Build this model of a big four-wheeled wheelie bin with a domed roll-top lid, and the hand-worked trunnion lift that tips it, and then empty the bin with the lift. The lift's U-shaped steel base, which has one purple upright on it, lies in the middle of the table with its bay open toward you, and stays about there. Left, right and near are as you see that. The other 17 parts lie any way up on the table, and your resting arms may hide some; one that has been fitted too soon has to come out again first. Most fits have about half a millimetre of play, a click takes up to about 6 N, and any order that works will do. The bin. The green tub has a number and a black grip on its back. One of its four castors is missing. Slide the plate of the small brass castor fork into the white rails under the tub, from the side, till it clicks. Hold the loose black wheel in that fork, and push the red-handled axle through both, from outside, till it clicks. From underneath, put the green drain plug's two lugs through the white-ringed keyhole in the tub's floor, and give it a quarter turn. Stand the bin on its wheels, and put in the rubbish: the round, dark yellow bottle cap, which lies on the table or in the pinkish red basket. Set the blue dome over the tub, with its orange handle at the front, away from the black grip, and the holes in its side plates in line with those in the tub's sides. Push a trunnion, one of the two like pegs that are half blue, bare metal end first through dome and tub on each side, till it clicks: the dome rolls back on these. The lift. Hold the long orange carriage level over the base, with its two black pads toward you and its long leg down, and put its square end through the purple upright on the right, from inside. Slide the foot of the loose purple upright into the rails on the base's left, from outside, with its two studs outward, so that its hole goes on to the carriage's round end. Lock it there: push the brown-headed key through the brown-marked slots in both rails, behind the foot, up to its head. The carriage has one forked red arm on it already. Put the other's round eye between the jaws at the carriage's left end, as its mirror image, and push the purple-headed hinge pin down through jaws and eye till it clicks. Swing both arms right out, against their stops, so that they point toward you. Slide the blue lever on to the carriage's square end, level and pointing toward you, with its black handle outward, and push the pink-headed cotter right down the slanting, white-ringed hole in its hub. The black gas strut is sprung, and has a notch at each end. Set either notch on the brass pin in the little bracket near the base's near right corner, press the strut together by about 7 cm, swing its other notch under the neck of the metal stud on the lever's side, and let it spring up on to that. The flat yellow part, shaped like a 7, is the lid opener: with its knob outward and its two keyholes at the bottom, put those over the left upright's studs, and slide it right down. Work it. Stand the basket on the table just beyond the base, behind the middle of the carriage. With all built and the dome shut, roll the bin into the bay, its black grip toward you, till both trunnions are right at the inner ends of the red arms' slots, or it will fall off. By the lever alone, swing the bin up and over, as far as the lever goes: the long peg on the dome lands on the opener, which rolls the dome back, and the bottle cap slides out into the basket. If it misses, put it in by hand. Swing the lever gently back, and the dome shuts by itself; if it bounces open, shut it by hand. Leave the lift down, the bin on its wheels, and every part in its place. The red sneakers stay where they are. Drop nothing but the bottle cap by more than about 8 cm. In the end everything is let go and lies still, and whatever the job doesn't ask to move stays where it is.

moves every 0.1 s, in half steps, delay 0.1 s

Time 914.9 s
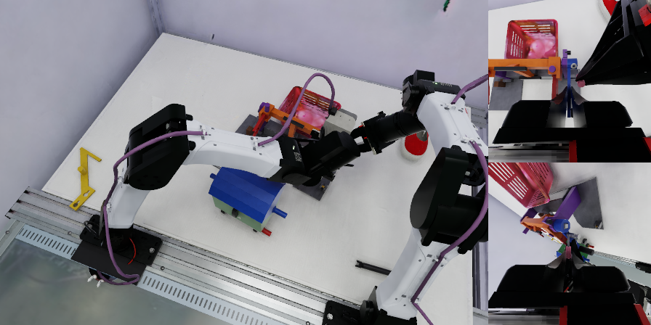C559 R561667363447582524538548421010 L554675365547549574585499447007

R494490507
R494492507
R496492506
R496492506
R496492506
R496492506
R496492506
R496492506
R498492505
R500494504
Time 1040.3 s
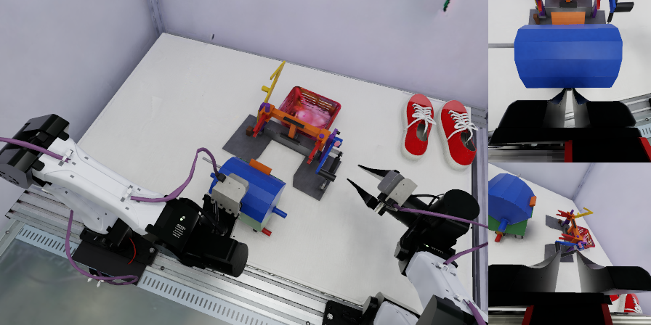C559 R562657339429499570561450561036 L497676326547549574585499447010

L513500518
L518498525
L523498532
L527498537
L528498541
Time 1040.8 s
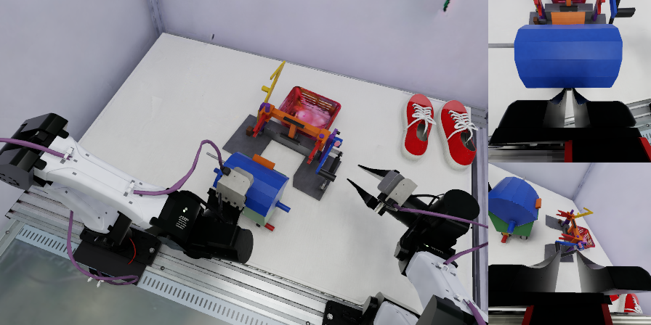C559 R562657339429499570561450561036 L500676330546549574585499447010

L529498542
L531498542
L531498542
L530500540502504499491
L529500536
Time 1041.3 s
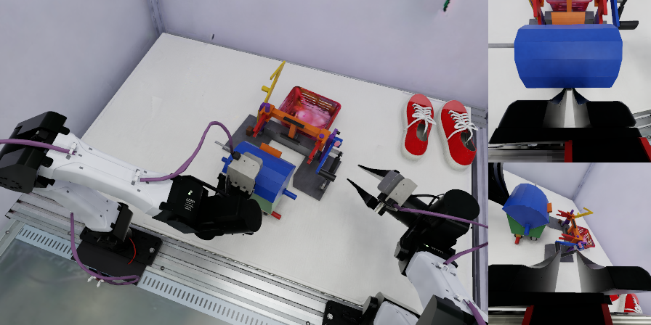C559 R562657339429499570561450561036 L504675338547550573585499447010

L524500525
L523500521
L522500519
L522500517
L522500517
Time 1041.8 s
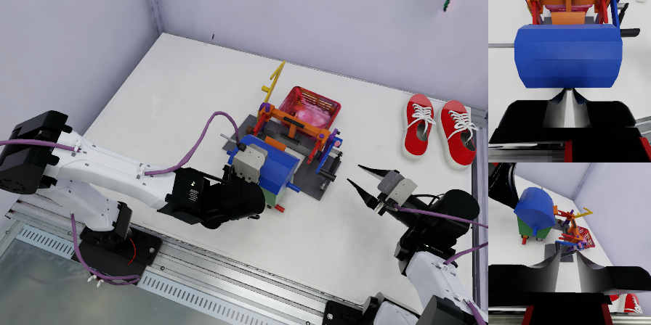C559 R562657339429499570561450561036 L507675343547550573584499446010

L522500517
L518500513
L517498511
L516498509
L516498509
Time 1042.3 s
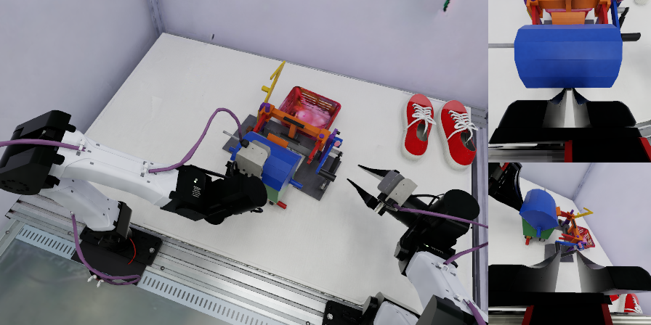C559 R562657339429499570561450561036 L508676345548549573584499446010

L516498509
L515498507
L513498506
L512498504
L512498504
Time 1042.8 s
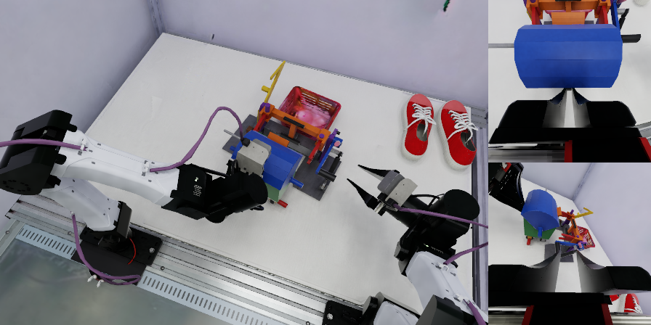C559 R562657339429499570561450561036 L508676345548549573584499446010

L512498504
L512498504
L512498504
L512498504
L511498502
L509498501
L507498497
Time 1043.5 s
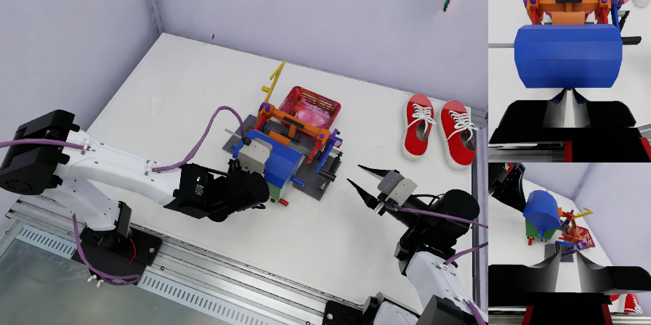C559 R562657339429499570561450561036 L509676346547549573584499446010

L505498496
L505498496
L505498496
L505498496
L505498496
L505498496
L505498496
L505498496
L505498496
L503498497
L503498497
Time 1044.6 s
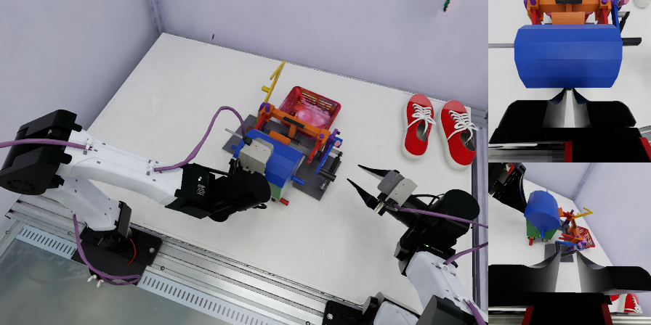C559 R562657339429499570561450561036 L509676347547549574585499447010

L501498497
L503498497
hold
L504498500
L507498506
L511498511
L516498515
L520498520
L523498526
L523496528
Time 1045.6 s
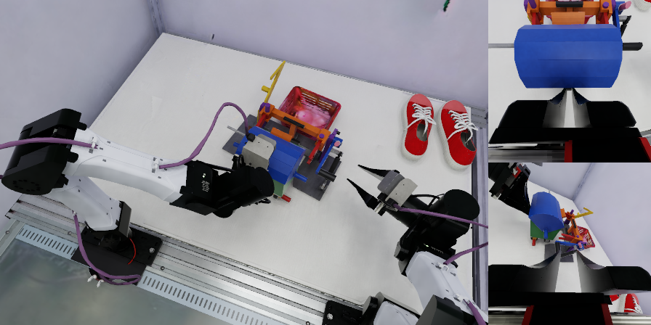C559 R562657339429499570561450561036 L512676350546549574585499448010

L525498527
L524498523
L521498522
L516498513
L515498511
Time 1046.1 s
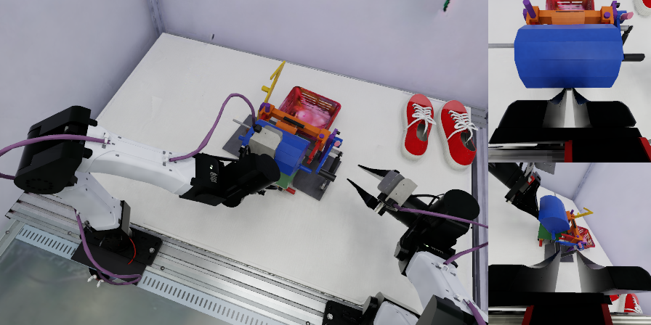C559 R562657339429499570561450561036 L515676355546549574585499448010

L514498510
L514498508
L513498506502504499491
L513498506
L513496506
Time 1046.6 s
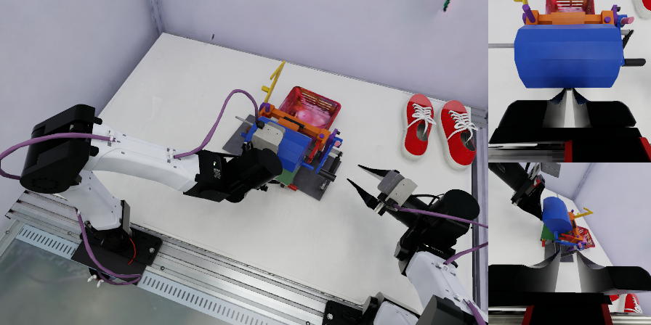C559 R562657339429499570561450561036 L516676357546549575586499448010

L513496506
L510496503
L509496501
L508496499
L506498500
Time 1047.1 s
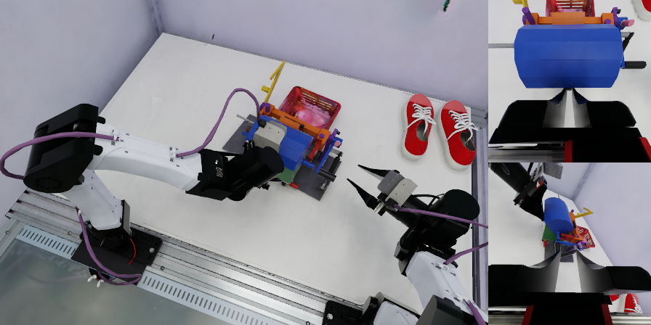C559 R562657339429499570561450561036 L517676358546548575586499448010

L506498500
L506498498
L507496497
L506498498
L506496498
L506496498
L506496498
L506496498
L506496498
L506498498
L506498498
L505498496
L505498496
L505498496
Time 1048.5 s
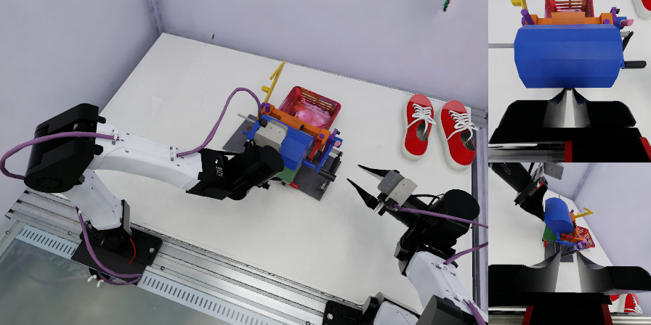C559 R562657339429499570561450561036 L517676358546548574585500447010

L504498499
L504498499
L504498499
L505498496
L505498496
L503498497
L504498499
L504498499
L503498497
L506498498
L507498502
L508498505
L512498508
L512498510
L515498511
L515498511
L516498513
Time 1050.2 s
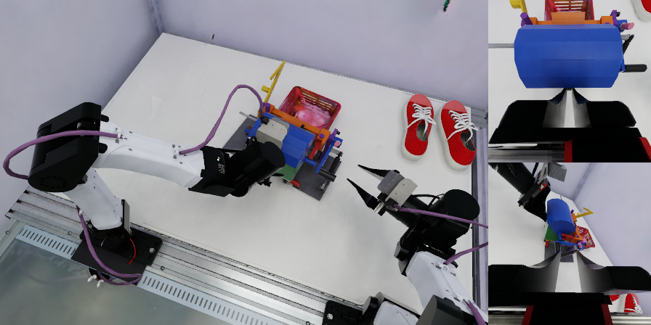C559 R562657339429499570561450561036 L519676360546548574585500447010

L513498512
L512498510
L512498508
L511498507
L510498505
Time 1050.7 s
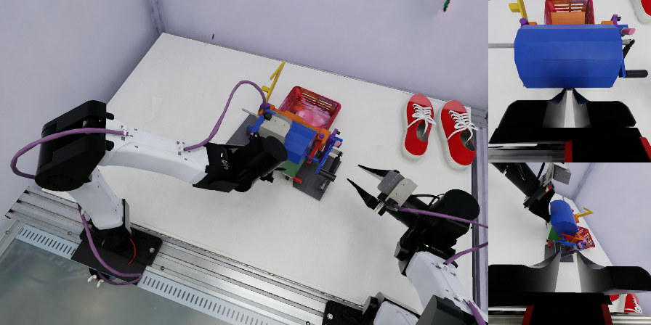C559 R562657339429499570561450561036 L520676363546548574585500447010

L508498503
L507498502
L506498500
L506498500
L506498500
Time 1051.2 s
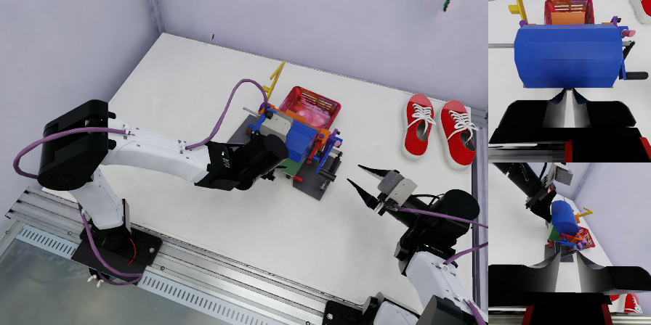C559 R562657339429499570561450561036 L521676364546548574585500447010

L506498498
L504498499
L504500499
hold
L504500499
L504498499
L504500499
L504500499
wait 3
L503498501499498498491
L503496503
L503496503
L503496503500498496491
L503494503
L503494503
L503494503
L505494502
L505494502
L505494502
L505494502
L505494502
L505494502
L505494502
L504494500
L504494500
L505494502
L505494502
L504494500
L504494500
L505494502
L504494500
L504494500
L504494500
L504494500
L504494500
L505494502
L504494500
L504494500
L504494500
L505494502
L504494500
L504494500
L504494500
L505494502
L503496501
L500498500
L499498498499500498491
L497500497
hold
hold
L497500499500500500519
L497500499500500500519
L497500499500500500518
L489506500
L487508501500498506500
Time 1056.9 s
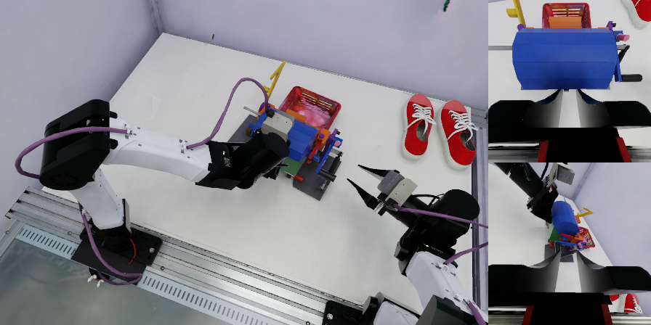C559 R562657339429499570561450561036 L522675364548547574584497446028

L487506501500498506500
L487506501500498506500
L487508501500498506500
L487508501500498506500
L487508501500498506500
L487508501500498506500
L487506501500498506500
L487506501500498506500
L487506501500498506500
L487508501500498506500
L487508501500498506500
L487506501500498506500
L487506501500498506500
L487506501500498506500
L487506501
L487506501500498506500
L488506502
L488506502
L490504502
L492502501
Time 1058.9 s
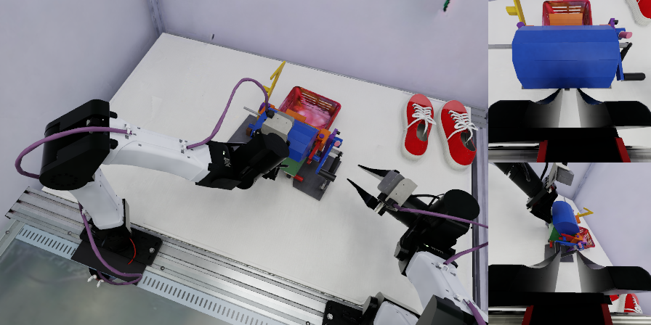C559 R562657339429499570561450561036 L522676364548548573584499446028

L494502500
L493502503
L494500502
L494500502
L494500500
L494500502
L494500502
R502518506497498497500 L488496492
R504536511493496492500 L482492481
R506560515489492487500 L469484463
R506572517487488483500 L460476447
R502568512489486483500 L439466446502504495500
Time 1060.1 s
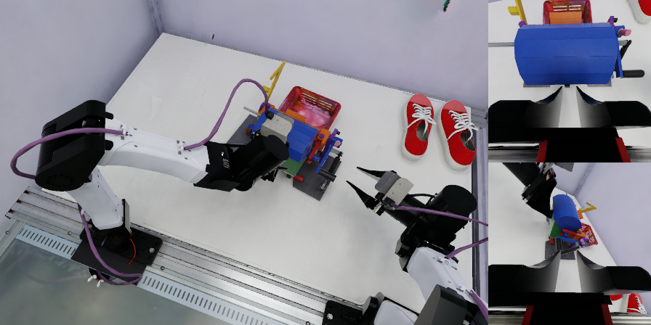C559 R563663341428506570559451564036 L520673360548548573584500445028

R494566502492484484500 L422464457504508494500
R488542496496486489500 L431480477505506496500
R485530493498486490500 L434474489509512495500
R485518493500486494500 L435474493511520496500
R486510497500488496500 L441486492511520500500
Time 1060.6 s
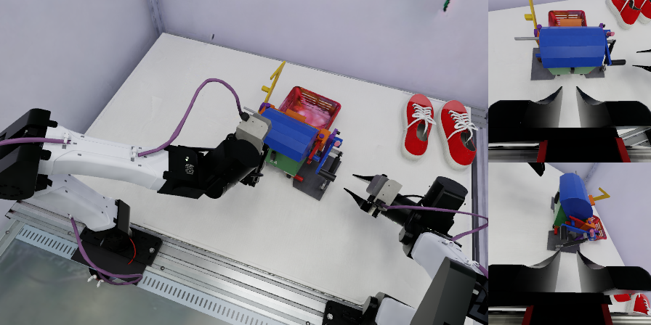C559 R564672341426515566552450569036 L508665354555542572581496441028

R486508497499488498500 L444468489511526494500
R486506497499488498500 L448462492512530491500
R487500499500490500500 L454484492509526496500
R487498499501490502500 L453476501511530494500
R487496499501492502500 L456472508513536495500
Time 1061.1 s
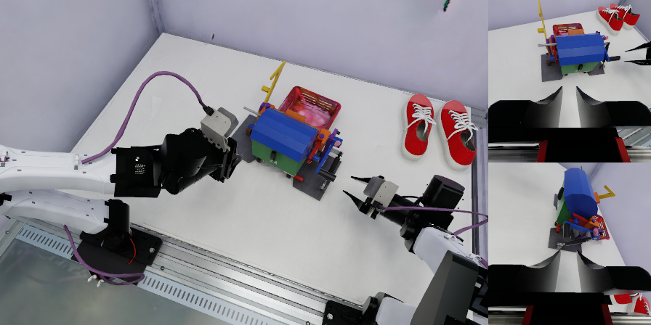C559 R564675341425517564549449571036 L497654354567530568573492432028

R487496499501492502500 L465490509511532500500
R487494499501492502500 L465482509513538499500
R489494498501492502500 L472480506515546499500
R489492500501492504500 L479494501511544502500
R489492500503492503500 L478488500513546499500
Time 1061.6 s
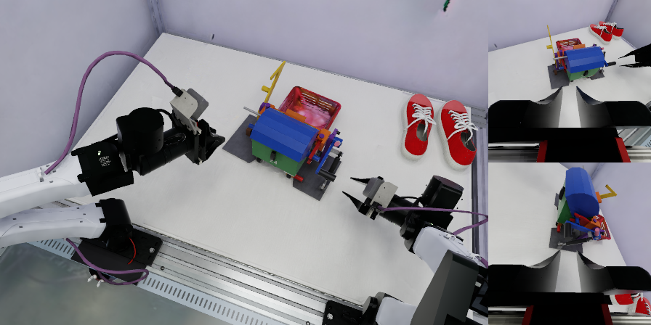C559 R564675341425517564549450571036 L487647362573520565567493426028

R489492500503494503500 L491484488512552498500
R489490500503494503500 L499494485508546499500
R489490500503492503500 L498490488507542497500
R489492498501492504500 L507484480507544497500
R489492498501492504500 L505480485509540495500
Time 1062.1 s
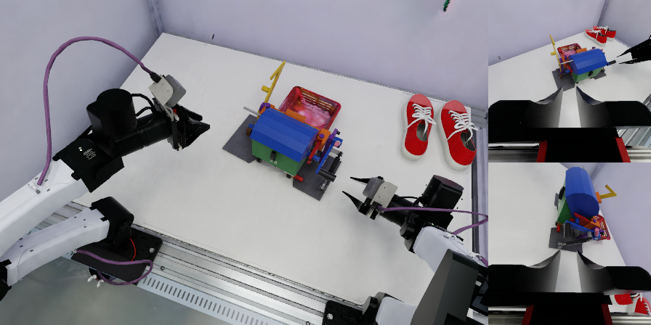C559 R564675341425517564549449571036 L480643366583515554555496416028

R489492498501494504500 L501474491509532495500
R489490500501494504500 L508468488510532492500
R489490500501494504500 L509464490512530493500
R489490500503492503500 L510466492512526493500
R489490500503494503500 L508466493512524493500
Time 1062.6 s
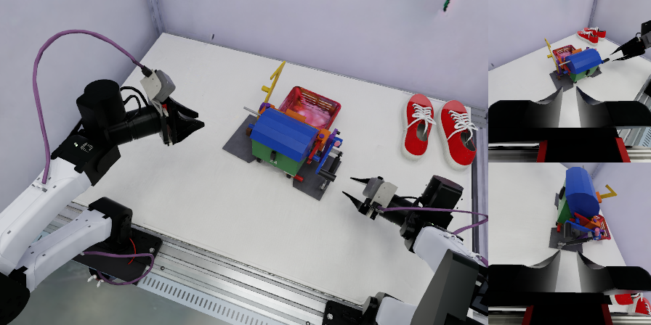C559 R564675341425517564549450571036 L478641367588512546547496412028

R489490500503494503500 L506468493512522493500
R489490500501494504500 L505470496511518494500
R489492498501494504500 L505472496511516496500
R489492498501494504500 L507476495509516496500
R489492498501494504500 L507478495509514496500
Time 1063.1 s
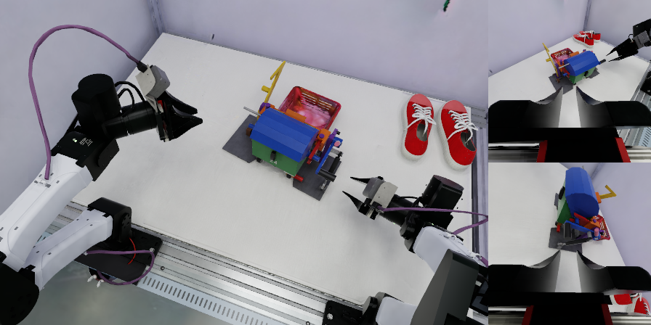C559 R564675341425517564549449571036 L478639367590510542542497410028

R489492498501494504500 L507482495507512497500
R489492498501492504500 L507484495507510497500
R489492498501494504500 L507484495507510497500
R489492498501494504500 L505484496507508497500
R489492498501494504500 L505486496506508498500
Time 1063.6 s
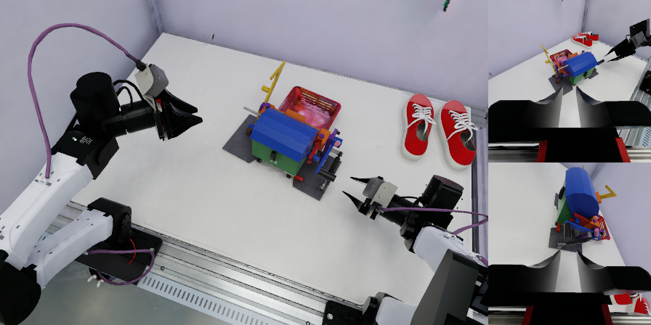C559 R564675341425517564549449571036 L478638367591508540540497409028

R489492498501494504500 L505488496506508498500
R489492498501494504500 L505488496506508500500
R491492499501494504500 L505488496506508500500
R491492499501494504500 L505488496506508498500
R491492499501494504500 L505488496504508499500
